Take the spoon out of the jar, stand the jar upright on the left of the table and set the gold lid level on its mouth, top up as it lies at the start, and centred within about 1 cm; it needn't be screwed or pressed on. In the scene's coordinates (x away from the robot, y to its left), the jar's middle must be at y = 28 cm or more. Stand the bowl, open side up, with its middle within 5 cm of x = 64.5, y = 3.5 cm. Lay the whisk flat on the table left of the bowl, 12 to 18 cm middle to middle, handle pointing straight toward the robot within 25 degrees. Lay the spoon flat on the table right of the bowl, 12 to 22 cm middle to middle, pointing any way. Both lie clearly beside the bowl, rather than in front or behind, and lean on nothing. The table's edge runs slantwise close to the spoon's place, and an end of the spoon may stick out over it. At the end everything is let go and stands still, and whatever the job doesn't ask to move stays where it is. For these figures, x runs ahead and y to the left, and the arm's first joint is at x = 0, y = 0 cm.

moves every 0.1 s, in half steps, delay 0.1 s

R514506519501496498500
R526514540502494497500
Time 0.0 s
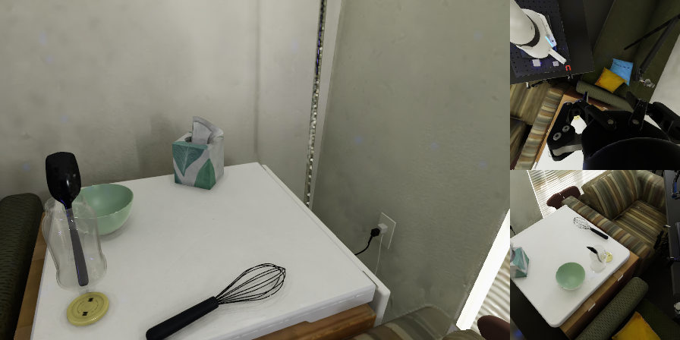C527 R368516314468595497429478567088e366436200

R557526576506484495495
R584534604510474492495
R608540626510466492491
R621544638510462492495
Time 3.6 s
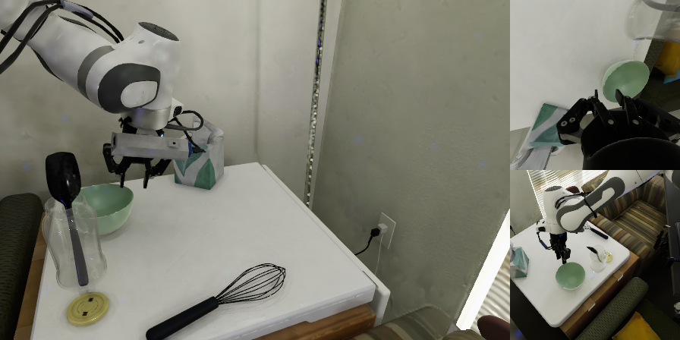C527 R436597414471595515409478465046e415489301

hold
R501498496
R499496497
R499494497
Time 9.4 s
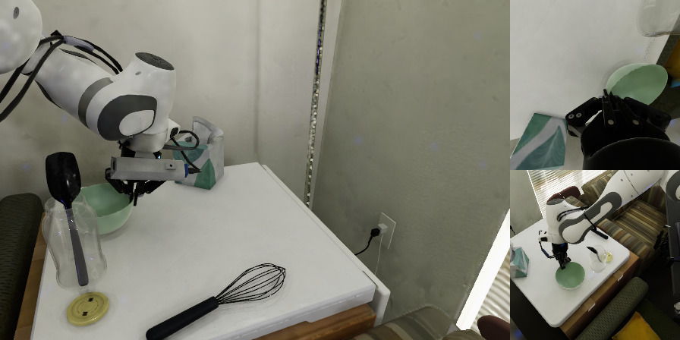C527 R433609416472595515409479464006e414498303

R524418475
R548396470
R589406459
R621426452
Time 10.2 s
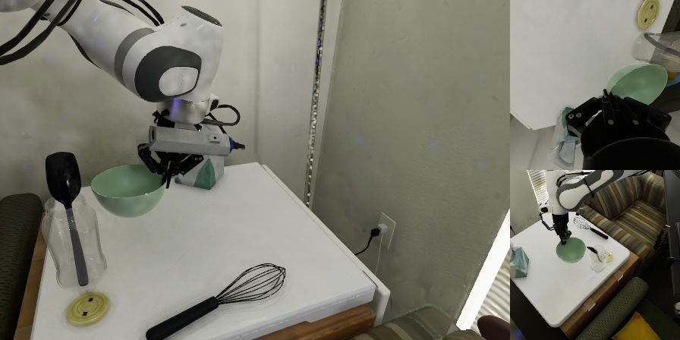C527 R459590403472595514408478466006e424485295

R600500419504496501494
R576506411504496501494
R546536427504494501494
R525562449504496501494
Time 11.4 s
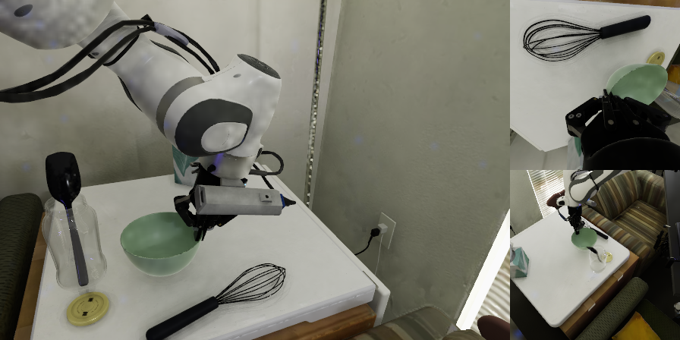C527 R477605380471595511409476465006e433485287

R506516526511500498494
R508512527511500498494
R506512526509500497494
R506514526509500497494
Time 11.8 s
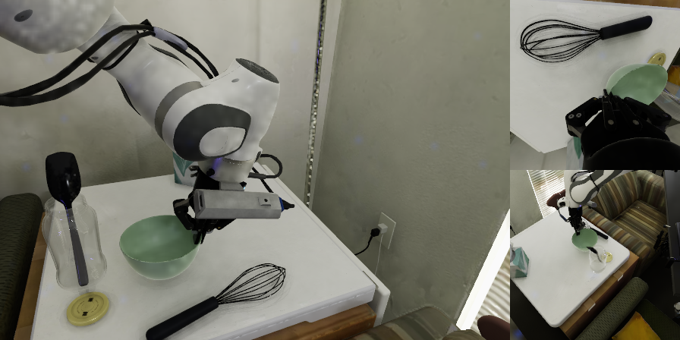C527 R477606379471595511409476465006e434485287

R503512524508500498494
R501510520
R500506514
R502502511
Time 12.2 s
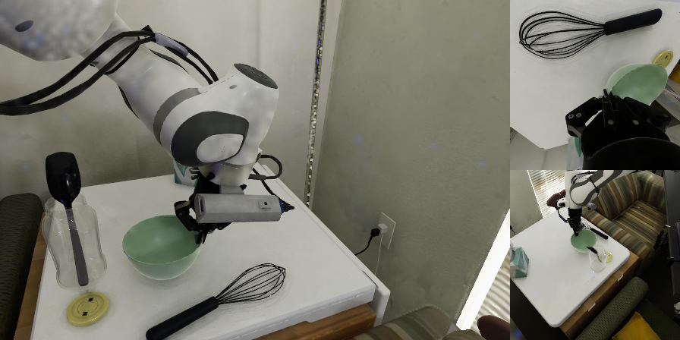C527 R477607382472595514409478464006e434486288

R504498508
R505498506
R503498502
hold
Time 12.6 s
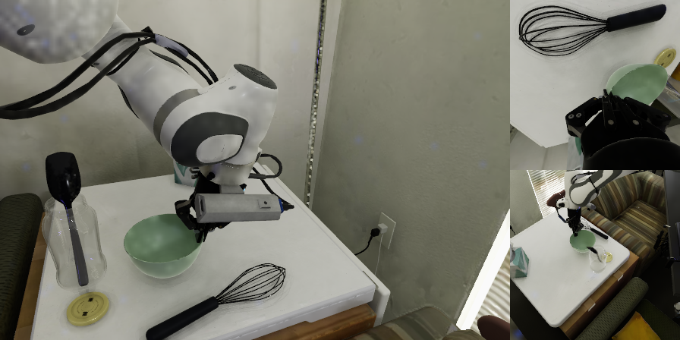C527 R477607383472595515409479464006e434487288

hold
hold
hold
hold
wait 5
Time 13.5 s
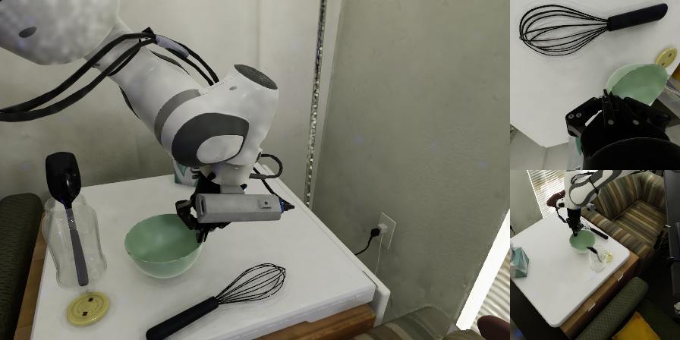C527 R477607383472595515409479464006e434487288

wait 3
R503502499
R503506502
R503510502
R503512502
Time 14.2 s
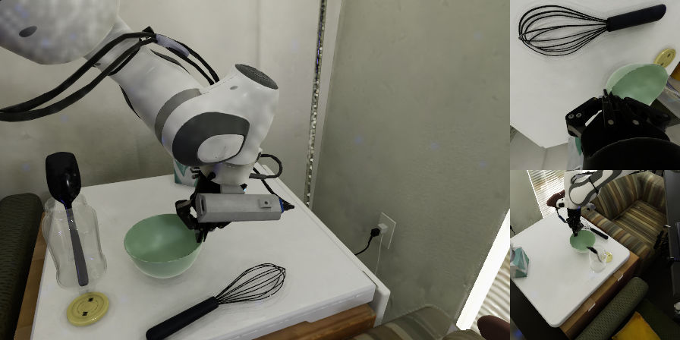C527 R477607383472595515409479464006e434487288

R503512502500500500530
R503510502500500500530
R503508502500500500529
R502506501500500500519
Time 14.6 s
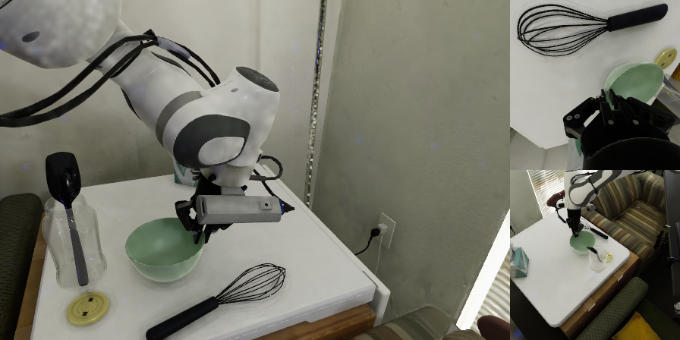C527 R477608383471595515409478464021e434488288

R502506501500500500510
R502506501
R502506501
hold
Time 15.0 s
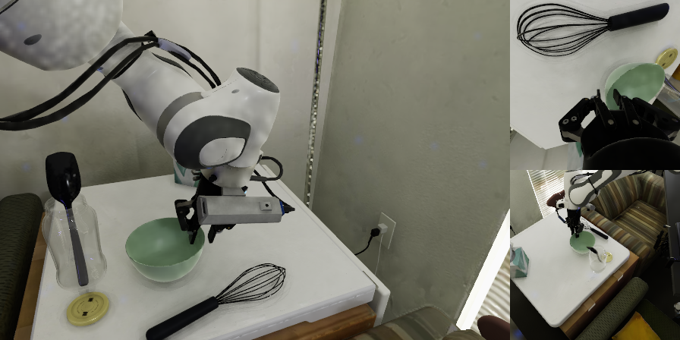C527 R478609383471595515409478464036e434489289

hold
hold
hold
hold
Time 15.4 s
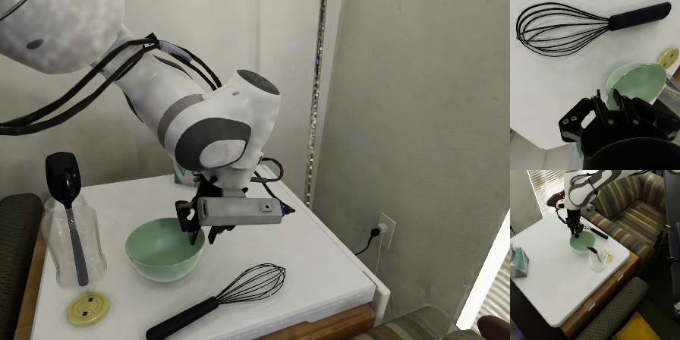C527 R478609383471595515409478464036e434489289

hold
R496474492
R493448485
R473406476501500498500
R452368464502500497500
R412350444503500495514
R379344429506500492514
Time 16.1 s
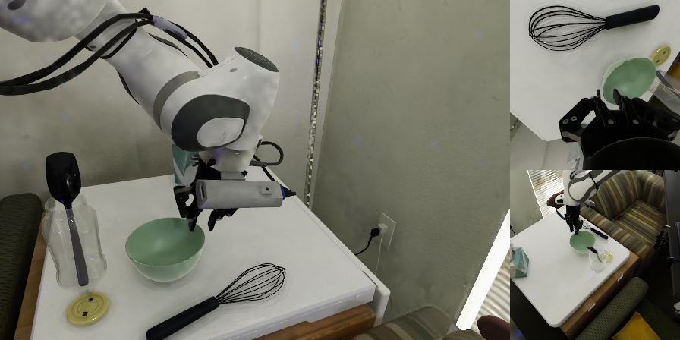C527 R477599384472595516409480463037e432481287

R352358415508500488523
R337374402509502484513
R329388392510502482523
R328398386509504480515
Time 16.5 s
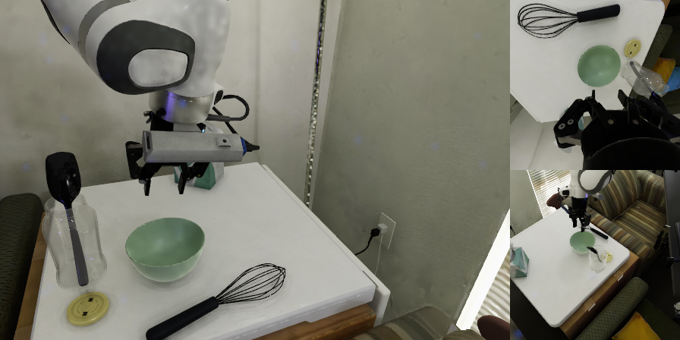C527 R459578380475595521410485460059e421458278

R336408386509504480522
R342416391512506479516
R377444415510506482513
R408470436509506484500
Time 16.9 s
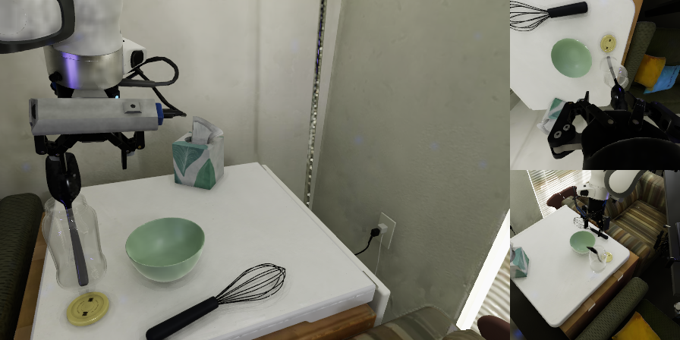C527 R435565371480595525409492459084e405441266

R451488454505506486500
R478498468504506491500
R495500475503506492500
R501500481502506494500
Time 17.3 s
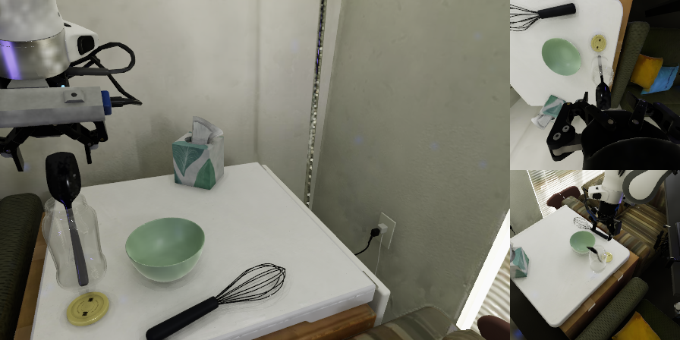C527 R426563366484595527409496459088e398436259

R501498484503506495500
R500496486503506495500
R499496484503504495500
R496494488
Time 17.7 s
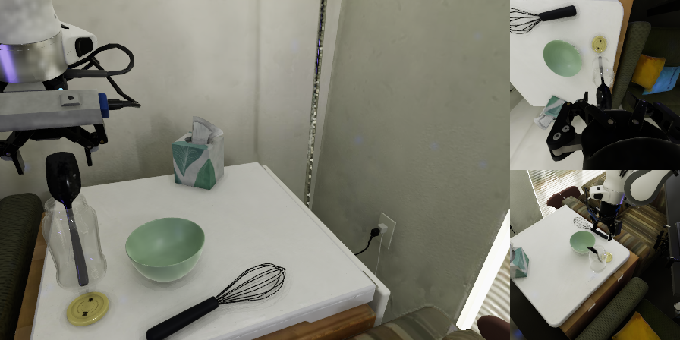C527 R426563365486595528408498460088e397436259

R496494492
R499496497
hold
R503502502
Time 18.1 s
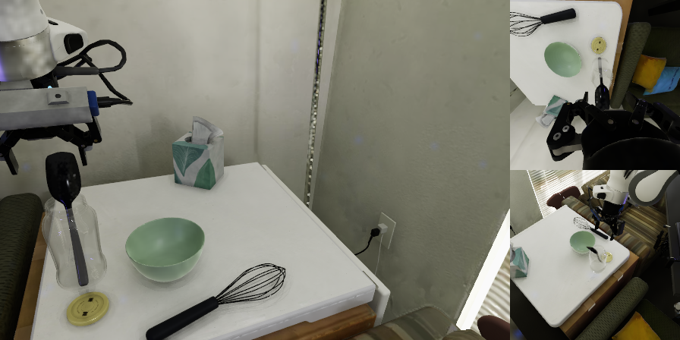C527 R426562364488595529408500461088e395435257

R502502504
R501504503
R499504504
R499504504
R499504504
R501504503
R501504503
R501502503
R502502504
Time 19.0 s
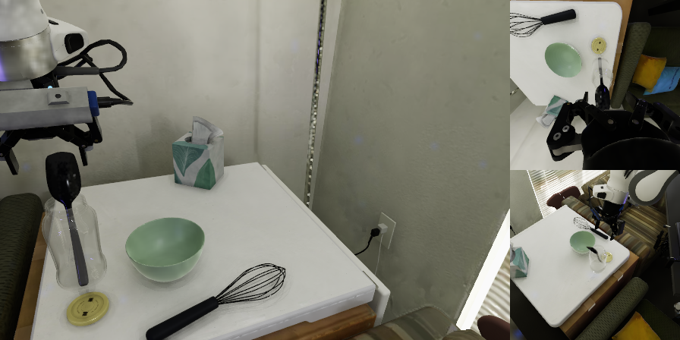C527 R426562364487595529408500461088e396435257

R502500504
R501500506
R501500506
R501498506
R501518516
R502536526
R498560530
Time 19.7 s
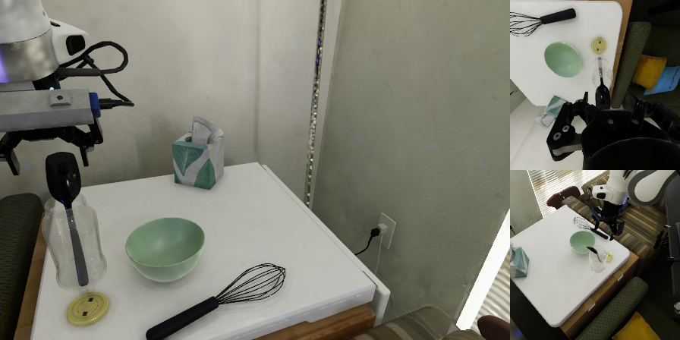C527 R426563364487595529408499462088e397436258

R494576533
R492584533
R490584532
R491570528
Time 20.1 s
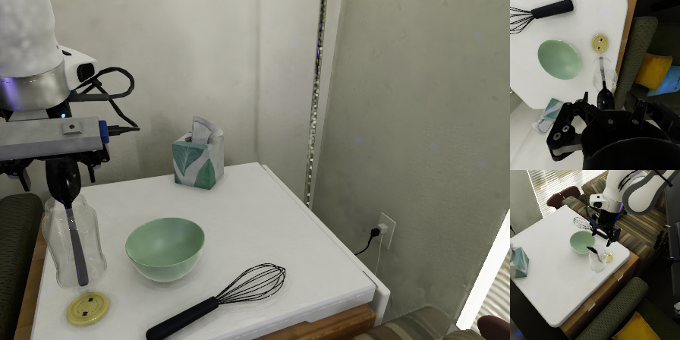C527 R426573368487595529407499462088e401440265

R491558523
R491544513
R492534504498496496500
R494520501498496496500
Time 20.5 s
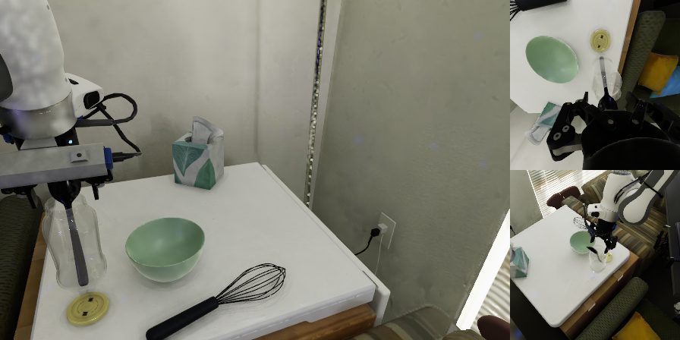C527 R424582370486595529407498462088e405444271

R496510502498496496500
R499504502501496496500
R499500502501496496500
hold
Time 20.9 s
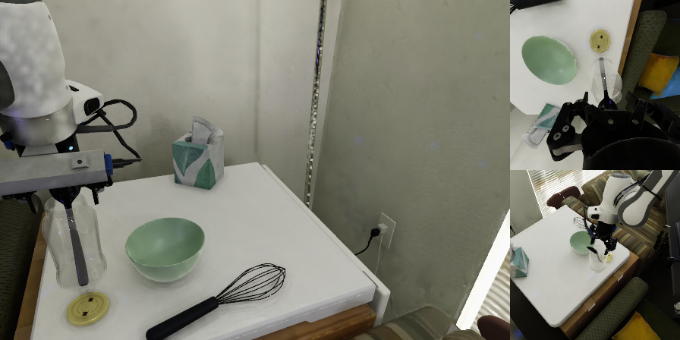C527 R424584370486595529407498462088e406445272

hold
hold
hold
hold
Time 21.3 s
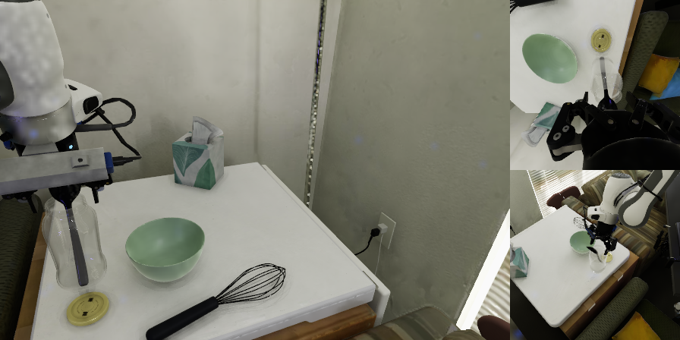C527 R424584371486595529408499461088e406445272

R499502497
R501502496
R501502496
R501502496
R501500496
hold
